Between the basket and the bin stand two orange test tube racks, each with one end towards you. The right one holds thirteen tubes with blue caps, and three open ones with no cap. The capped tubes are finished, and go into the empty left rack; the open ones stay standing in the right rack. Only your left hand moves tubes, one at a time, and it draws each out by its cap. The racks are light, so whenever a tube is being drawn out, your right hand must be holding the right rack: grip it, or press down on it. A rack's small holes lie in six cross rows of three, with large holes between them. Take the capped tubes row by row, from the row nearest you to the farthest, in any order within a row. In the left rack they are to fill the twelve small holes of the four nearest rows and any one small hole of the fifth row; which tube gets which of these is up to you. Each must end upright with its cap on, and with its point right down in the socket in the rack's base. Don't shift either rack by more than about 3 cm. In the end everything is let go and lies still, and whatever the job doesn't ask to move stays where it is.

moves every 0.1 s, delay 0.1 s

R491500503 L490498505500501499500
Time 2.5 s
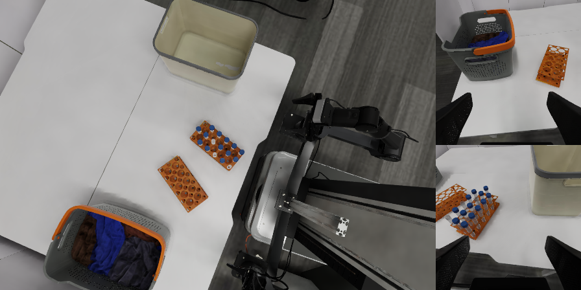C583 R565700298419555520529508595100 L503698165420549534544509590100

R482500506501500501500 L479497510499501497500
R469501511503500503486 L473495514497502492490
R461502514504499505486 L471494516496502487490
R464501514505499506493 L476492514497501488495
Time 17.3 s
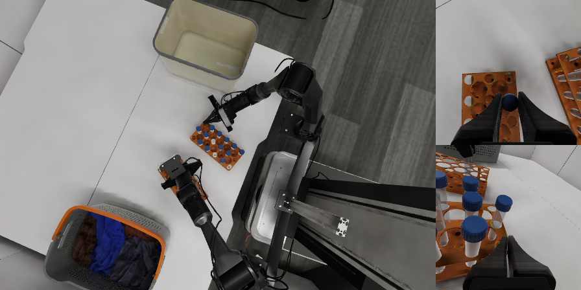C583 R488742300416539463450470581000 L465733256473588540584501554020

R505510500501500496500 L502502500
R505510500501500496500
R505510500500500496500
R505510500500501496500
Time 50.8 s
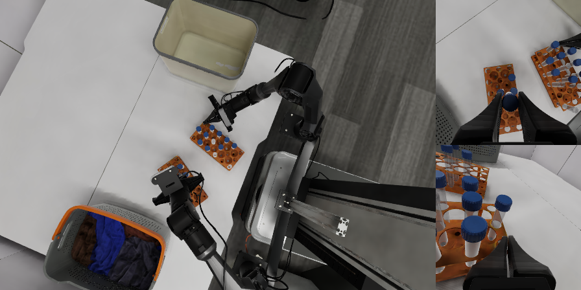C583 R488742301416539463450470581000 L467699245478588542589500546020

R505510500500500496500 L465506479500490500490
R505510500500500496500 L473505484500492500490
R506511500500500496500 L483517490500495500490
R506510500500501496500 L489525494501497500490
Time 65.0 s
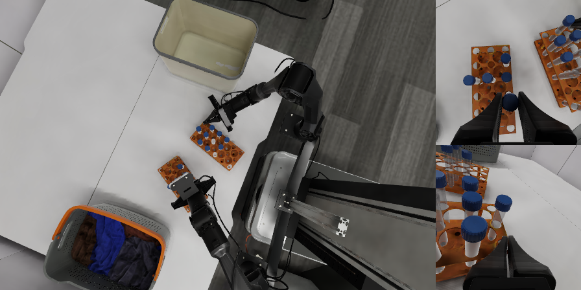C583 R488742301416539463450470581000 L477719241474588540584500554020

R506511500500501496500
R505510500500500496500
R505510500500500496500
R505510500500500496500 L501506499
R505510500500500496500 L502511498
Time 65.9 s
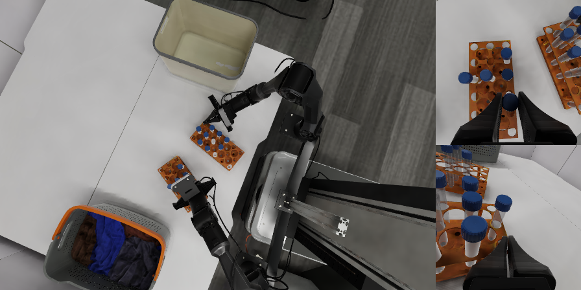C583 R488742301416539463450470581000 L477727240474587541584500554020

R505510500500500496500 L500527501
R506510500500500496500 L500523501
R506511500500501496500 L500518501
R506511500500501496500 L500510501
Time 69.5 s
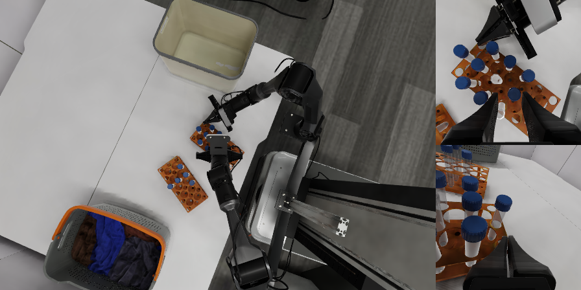C583 R488742301416539463450470581000 L504727274501588547600500498031

R505510500500500496500 L506499506
R505510500500500496500 L504497504
R505510500500500496500 L503496503
R506510500500500496500 L503496502
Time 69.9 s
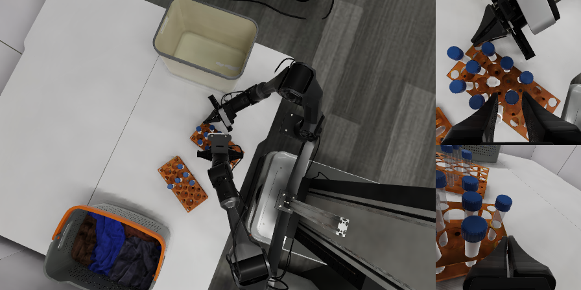C583 R488742301416539463450470581000 L505728275502588547600500496031

R506511500500500496500 L503496502
R506511500500501496500 L503497501
R506510500500501496500 L502498501
R505510500500500496500 L501498500
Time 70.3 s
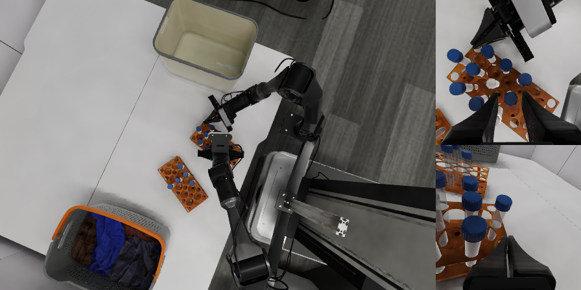C583 R488742301416539463450470581000 L505728276502588547600500496031

R505510500500500496500
R505510500500500496500
R505510500500500496500
R506510500500501496500
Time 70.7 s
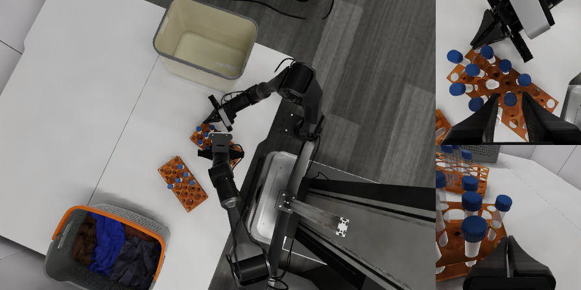C583 R488742301416539463450470581000 L505728276502588547600500495031

R506511500500501496500
R505510500500500496500 L501509500
R505510500500500496500 L501519500
R505510500500500496500 L500523500
R506511500500500496500 L500525501
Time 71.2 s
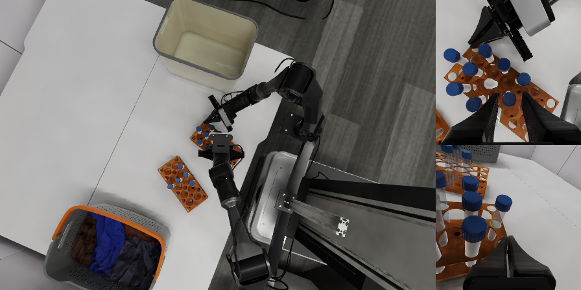C583 R488742301416539463450470581000 L506730275502588547600500495031

R506511500500500496500 L499517501
R506511500500501496500 L499510501
R506511500500501496500 L499505501
R505510500500500496500 L499505500
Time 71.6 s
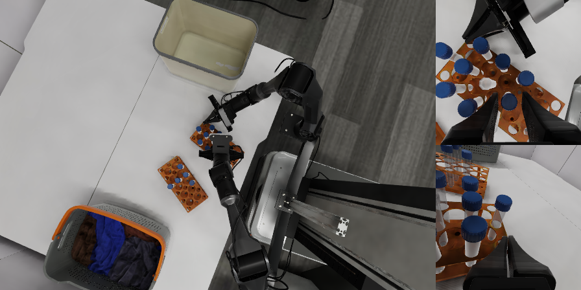C583 R488742301416539463450470581000 L506734275503588547600500495031

R505510500500500496500 L499505500
R505510500500500496500 L499505500
R506510500500501496500 L499504500500499500482
R506510500500500496500 L499503500500499500482
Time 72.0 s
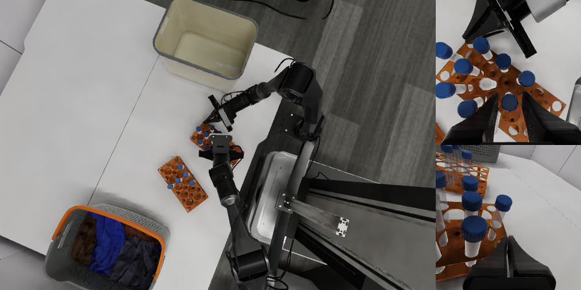C583 R488742301416539463450470581000 L506734276502588547600500495026

R505510500500500496500 L500501500500500500491
R505510500501500496500 L500501499500500500493
R506511500500501496500 L500501499500500500493
R506511500500500496500 L500501499500500500493
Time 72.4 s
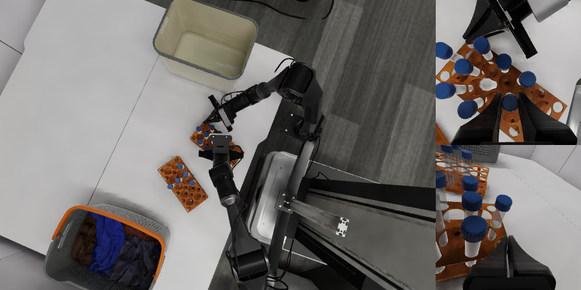C583 R488742301416539463450470581000 L505735276502588548600500495020

R505510500500500496500 L500490499
R505510500500500496500 L500478499
R505510500500501496500 L500457499
R506511500500501496500 L499436500
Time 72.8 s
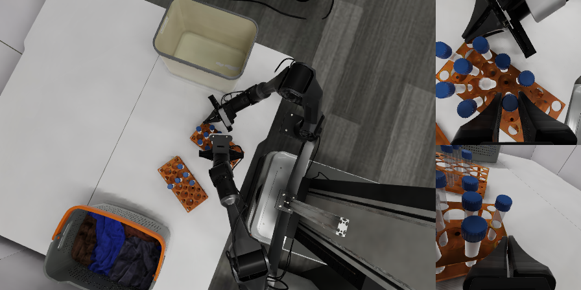C583 R488742301416539463450470581000 L506733275503588547600500495020

R506511500500500496500 L498424500
R505510500500500496500 L498422498
R505510500500500496500 L489432486500496500490
R505510500500501496500 L479443475499493500490
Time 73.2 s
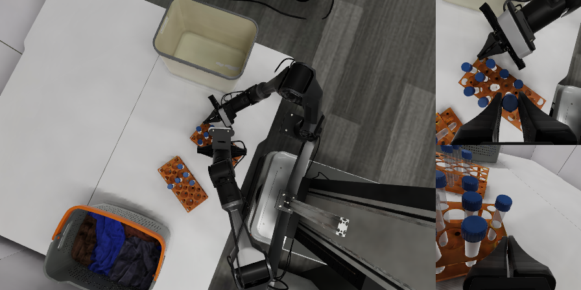C583 R488742301416539463450470581000 L506711277503588548600500494020

R506510500500500496500 L471462467499489500490
R506510500500500496500 L465475463500487501490
R505510500500500496500 L465484463500486501490
R505510500500500496500 L475490474500490501490
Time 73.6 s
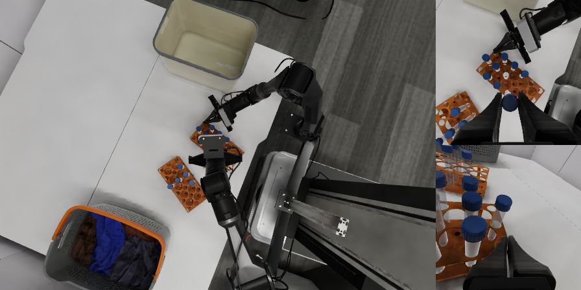C583 R488742301416539463450470581000 L497700266498588547600499506020

R506511500500500496500 L475492475500489501490
R506511500500501496500 L472493472501487501490
R506511500500501496500 L468492467501485501490
R505510500500500496500 L473491476502489502490
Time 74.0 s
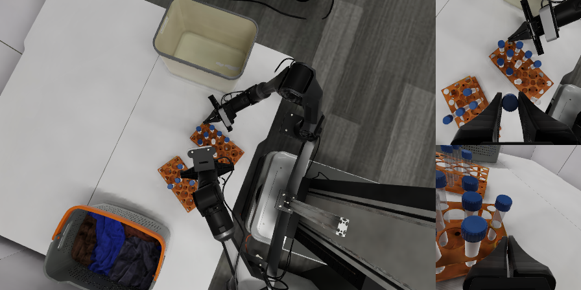C583 R488742301416539463450470581000 L490700257493589545598498518020

R505510500500500496500 L473492476502489502490
R505510500500500496500 L471494473502487502490
R506511500500500496500 L468495468501485502490
R506510500500500496500 L474494476501488502490
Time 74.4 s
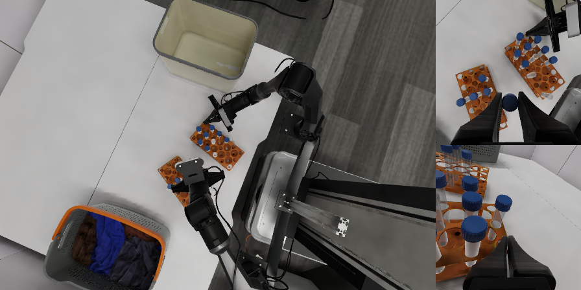C583 R488742301416539463450470581000 L482700249487589544595499530020

R506511500500501496500 L474496476501488502490
R505511500500501496500 L472499473502486502490
R505510500500500496500 L468502468502484502490
R505510500500500496500 L475499476501488502490
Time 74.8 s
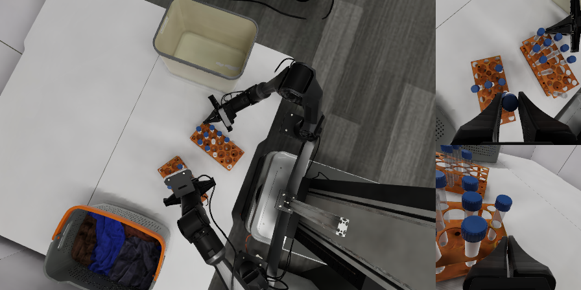C583 R488742301416539463450470581000 L474702241482589542590499543020

R505510500500500496500 L482510484501492502490
R506511500500500496500 L488519489501495502490
R506511500500501496500 L489523491502496502490
R506511500500500496500 L490518493502497502490
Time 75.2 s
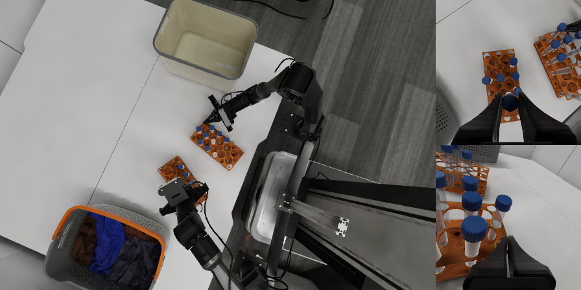C583 R488742301416539463450470581000 L471708236479589540588499548020

R505510500500500496500 L492512497502498502490
R505510500500500496500 L494509499502499502490
R506511500500501496500 L495508500
R506511500500500496500 L496508500
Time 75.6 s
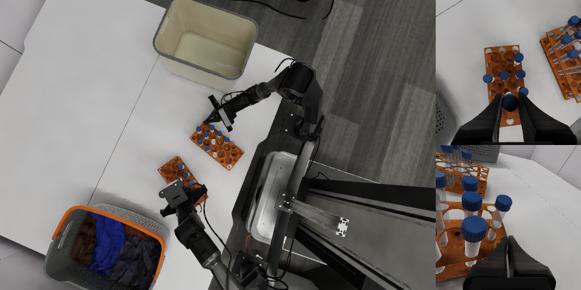C583 R488742301416539463450470581000 L470713235478589540587499550020

R505510500500500496500 L496507500
R505510500500500496500 L496507500
R506511500500501496500 L496507500
R506511500500501496500 L496507500
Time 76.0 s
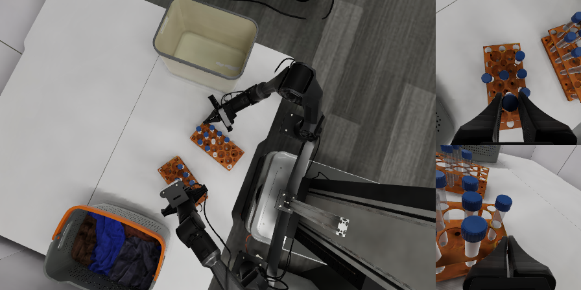C583 R488742301416539463450470581000 L470717235477589540587500550020

R505510500500500496500 L496505500
R505510500500500496500 L496501500
R505510500500500496500 L496499500
R506510500500500496500 L496498500
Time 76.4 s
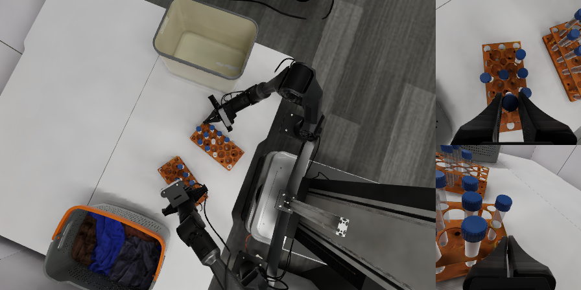C583 R488742301416539463450470581000 L470719235477589540587500550020

R506510500500501496500 L496498500
R506511500500501496500 L496498500
R505510500500500496500 L497498500
R505510500500500496500 L497498500
R505510500500500496500 L498498501
R506510500500500496500 L499498501
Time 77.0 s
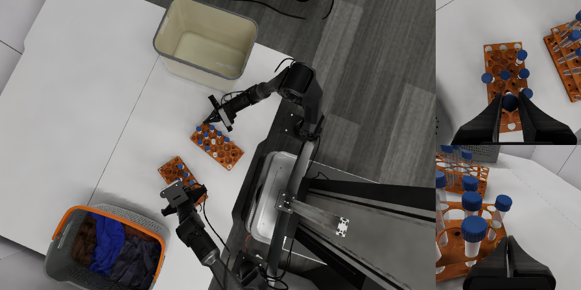C583 R488742301416539463450470581000 L469719235477588541587500550020

R506511500500501496500 L499498501
R506511500500501496500 L499498501
R505510500500500496500
R505510500500500496500
R505510500500500496500
R505510500500500496500
R506510500500500496500 L500507499
R506511500500501496500 L501513499
R506511500500501496500 L501527499
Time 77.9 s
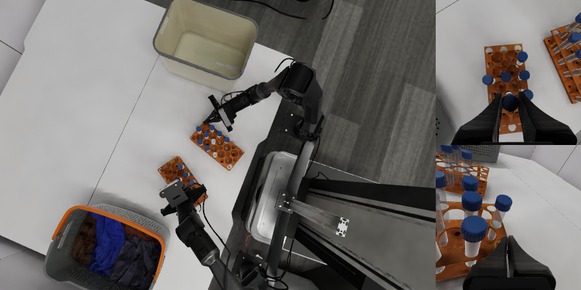C583 R488742301416539463450470581000 L469719235476588542586500550020

R505510500500500496500 L502539498
R505510500500500496500 L502533498
R505510500500500496500 L502529498
R506510500500500496500 L501526499
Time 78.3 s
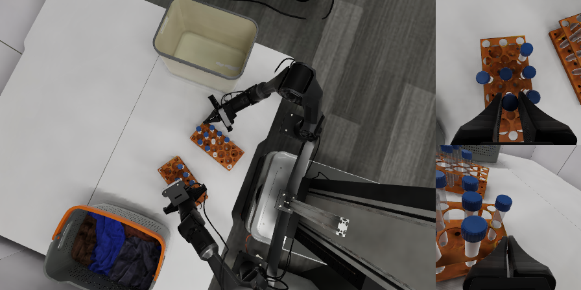C583 R488742301416539463450470581000 L469729235476588541586500550020

R506510500500500496500 L501521499
R506511500500501496500 L502516498
R506511500500501496500 L502509498
R505510500500500496500 L502505498
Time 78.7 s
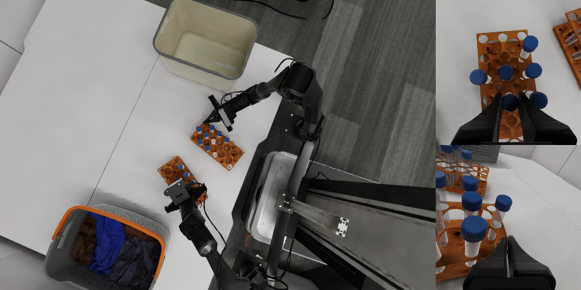C583 R488742301416539463450470581000 L469734235476588541586500550020

R505510500500500496500 L502503498499500500514
R505510500500500496500 L503503497499500500511
R505510500500500496500 L503503498499500499506
R506510500500501496500 L503504497
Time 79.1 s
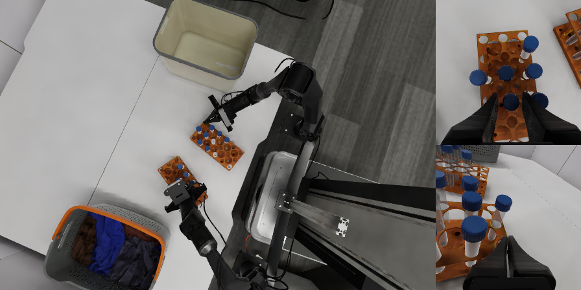C583 R488742301416539463450470581000 L469735235476588542586500550031

R506511500500501496500 L502503498
R505511500500500496500 L502502498
R505510500500500496500 L501490499
R505510500500500496500 L501479499
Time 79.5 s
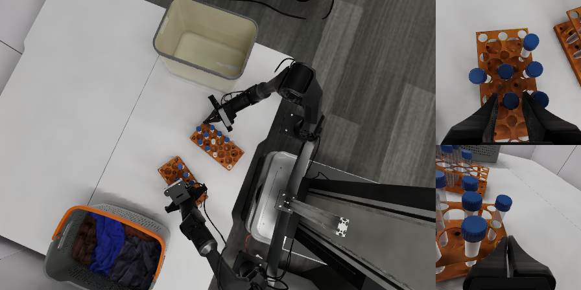C583 R488742301416539463450470581000 L469735235476588541586500550031

R506511500500501496500 L507464507500503500500
R506511500500500496500 L513453515501505501500
R505510500500500496500 L521462524502508501500
R505510500500500496500 L528476530502510501500
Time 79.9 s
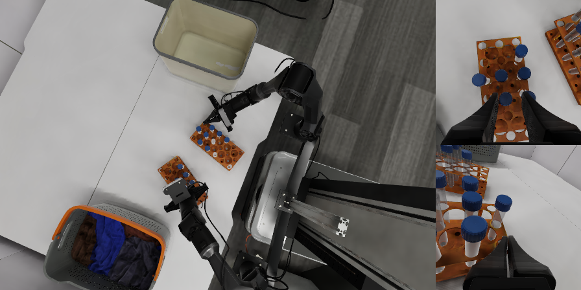C583 R488742301416539463450470581000 L472724239478588542589500546031

R506510500500501496500 L530487532501511500500
R506511500500501496500 L531492533501511500500
R505510500500500496500 L530496533501511500500
R505510500500500496500 L530498533501511500500
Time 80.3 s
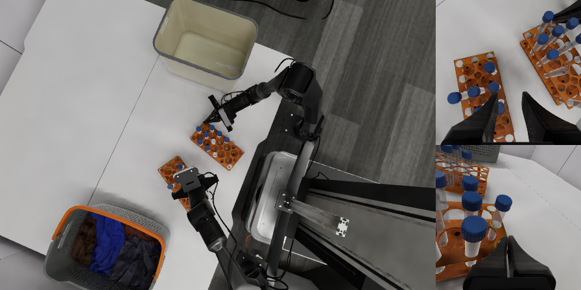C583 R488742301416539463450470581000 L482721249483587546594500534031

R505510500500500496500 L530499534501510500500
R506510500500500496500 L531499534502510500500
R506511500500500496500 L530499534502510500500
R506511500500501496500 L530500534502510500500
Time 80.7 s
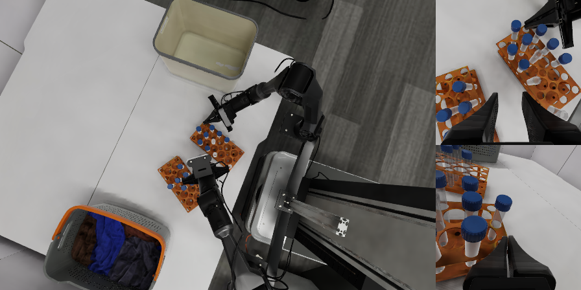C583 R488742301416539463450470581000 L491722260488586549597500523031

R506511500500501496500 L530500535502509500500
R505510500500500496500 L531500535502509500500
R505510500500500496500 L530501534502508500500
R505510500500500496500 L527502530502507500500
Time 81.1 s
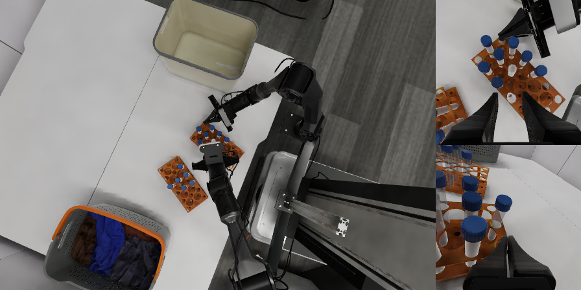C583 R488742301416539463450470581000 L501723271493586551599500512031

R506510500500500496500 L522502525502506500500
R506510500500501496500 L518501521502505500500
R506511500500501496500 L514499518502504500500
R505510500500500496500 L512500516502503500500
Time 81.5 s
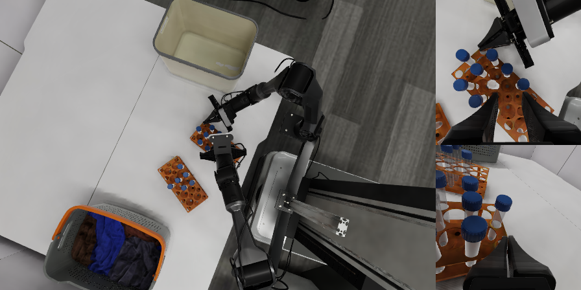C583 R488742301416539463450470581000 L506725277496585552600500507031

R505510500500500496500 L510501513502503500500
R505510500500500496500 L509501511
R505510500500500496500 L508500510
R505510500500501496500 L508499511
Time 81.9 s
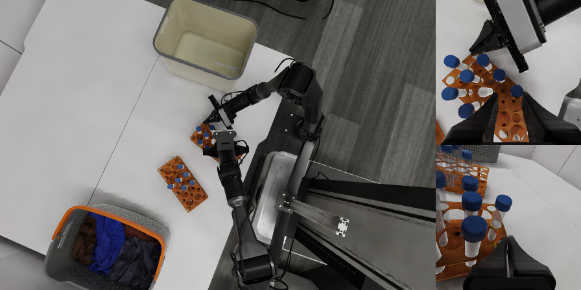C583 R488742301416539463450470581000 L509727280498586552600500505031

R506511500500501496500 L508499511502502500500
R506511500500500496500 L507499510
R505510500500500496500 L505498508
R505510500500500496500 L503497506
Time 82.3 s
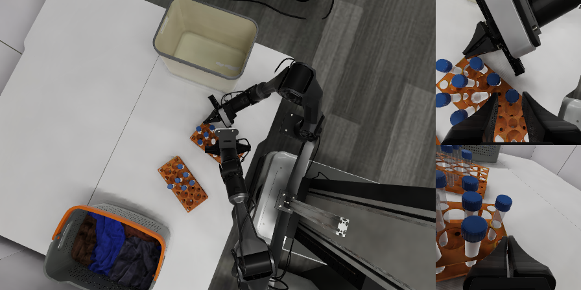C583 R488742301416539463450470581000 L511729281498586552600500503031

R505510500500501496500 L502495506
R506510500500500496500 L502494506
R506511500500500496500 L502495505
R505510500500500496500 L502495505
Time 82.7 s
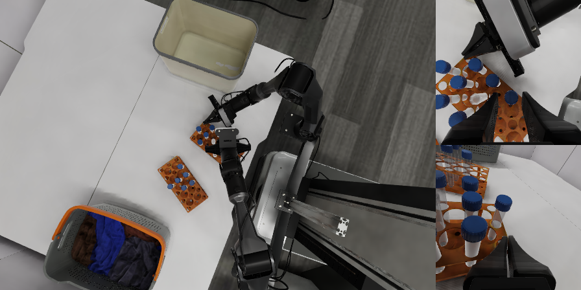C583 R488742301416539463450470581000 L511728282498585552600500503031

R505510500500500496500 L502496504
R506511500500500496500 L502497503
R506511500500500496500
R506510500500501496500
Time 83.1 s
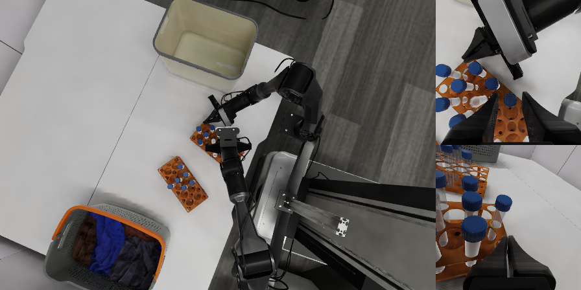C583 R488742301416539463450470581000 L511727283498585553600500503031

R506511500500501496500
R505510500500500496500
R505510500500500496500 L500510500
R505510500500500496500 L500520500
R505510500500500496500 L500525499
R506510500500500496500 L501525497
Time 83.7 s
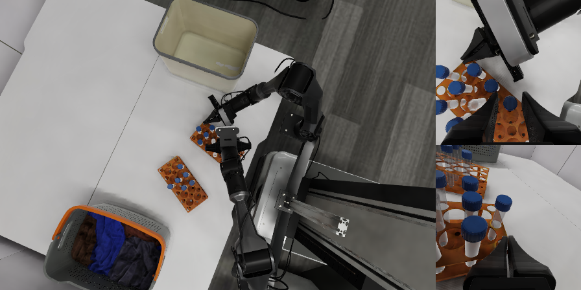C583 R488742301416539463450470581000 L511730284498584554600500503031

R506511500500501496500 L501516497
R506511500500501496500 L501508497
R505510500500500496500 L500504498
R505510500500500496500 L501503497
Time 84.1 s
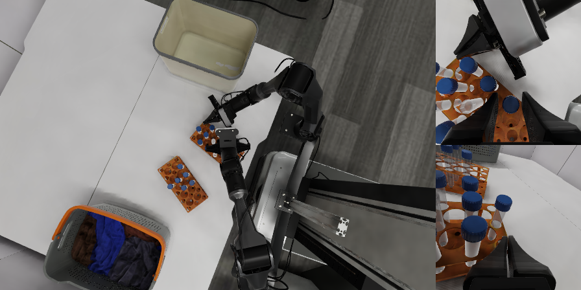C583 R488742301416539463450470581000 L511734284498584554600500503031

R505510500500500496500 L501503497
R505510500500500496500 L500503497
R506510500500500496500 L500502497500501500482
R506511500500501496500 L500501498500500500482
R506511500500501496500 L500500499500500500491
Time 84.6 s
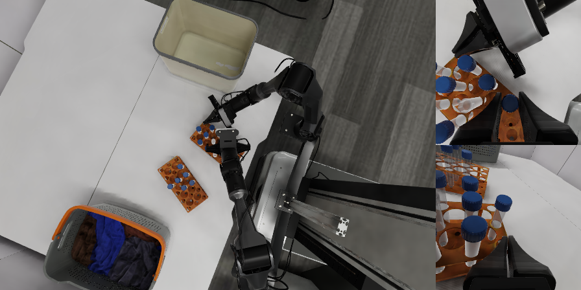C583 R488742301416539463450470581000 L512735283499584554600500503020

R505510500500500496500 L499500499500500500493
R505510500500500496500 L499500499500500500493
R505510500500500496500 L500500499500500500493
R506510500500500496500 L500488499
R506511500500500496500 L499476499
R506511500500500496500 L500455500
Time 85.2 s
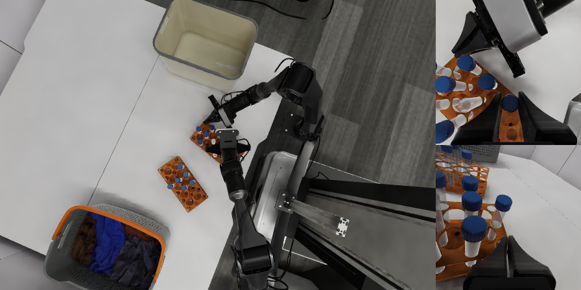C583 R488742301416539463450470581000 L512735283499584554600500502020

R505510500500500496500 L499436501
R506510500500501496500 L497426499
R506511500500501496500 L496425496
R505511500500500496500 L486446485499496500490
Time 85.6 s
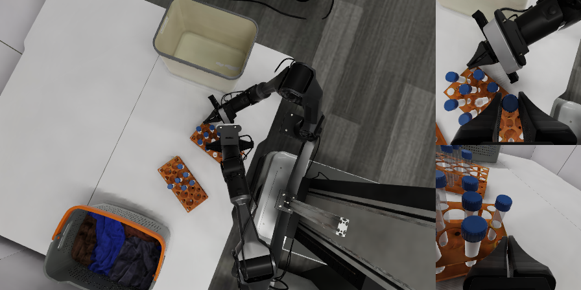C583 R488742301416539463450470581000 L512716284500584554600500501020

R505510500500500496500 L477466475499493500490
R505510500500500496500 L469479469499491500490
R506511500500500496500 L475488477499493501490
R506511500500500496500 L475492476499493501490
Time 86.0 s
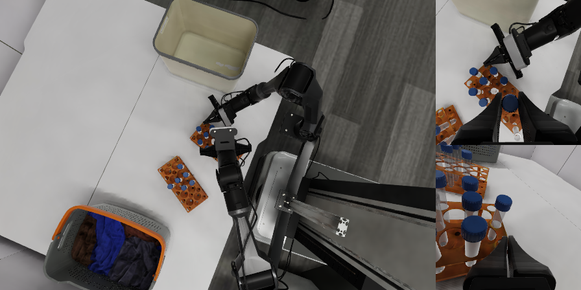C583 R488742301416539463450470581000 L505703276496584554600499508020

R506511500500500496500 L473493472499492501490
R506510500500501496500 L470492468499491500490
R506511500500501496500 L474492477500492500490
R505510500500500496500 L474493476500492501490
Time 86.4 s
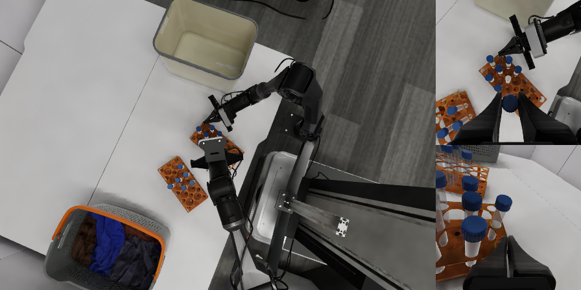C583 R488742301416539463450470581000 L498702269492584553599500515020

R505510500500500496500 L473495473500491501490
R505510500500500496500 L470494468500490500490
R506510500500500496500 L475494477501492501490
R506511500500500496500 L474493477501492501490
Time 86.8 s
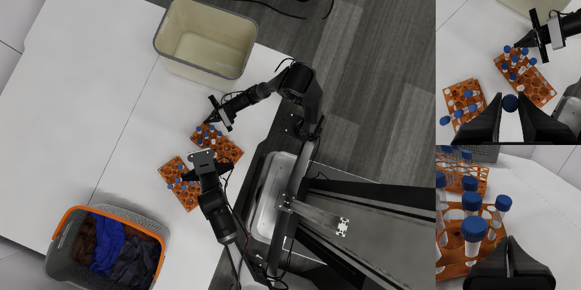C583 R488742301416539463450470581000 L489701259487585551597499526020

R506511500500501496500 L472495475501491501490
R506511500500500496500 L469495470501490501490
R505510500500500496500 L475495478501492501490
R505510500500500496500 L476495478501492501490
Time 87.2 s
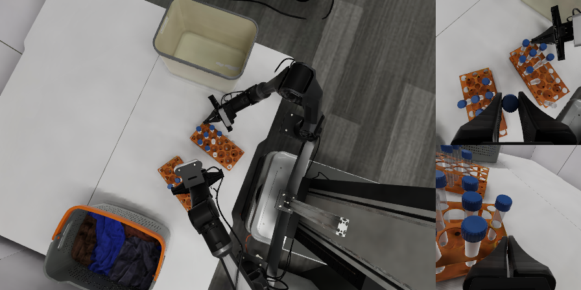C583 R488742301416539463450470581000 L482700251483585549594499534020

R506510500500501496500 L473496475501491501490
R506511500500500496500 L470497470501489501490
R505510500500500496500 L476497478502491501490
R505510500500500496500 L476498479502491501490
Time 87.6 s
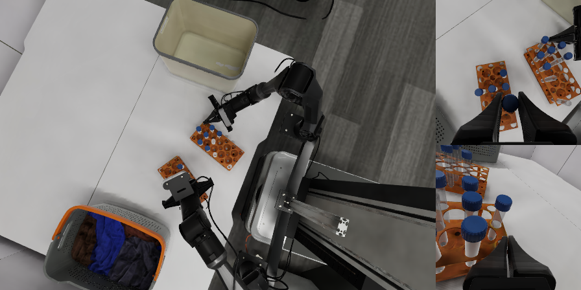C583 R488742301416539463450470581000 L474700242478585547590500544020

R506511500500501496500 L473500476501490501490
R506511500500500496500 L470501471501489501490
R505510500500500496500 L477500478501492501490
R505510500500500496500 L483512485501494501490
